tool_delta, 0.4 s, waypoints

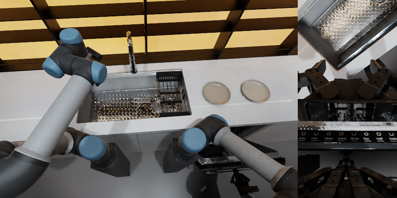R 589 1213 107, -6 34 94, 100 -1 7, 1. L -310 711 510, -2 100 -1, 81 1 -59, 85. Camera 1027, 0 87 48, 100 0 0

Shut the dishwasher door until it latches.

R523500522501499500499
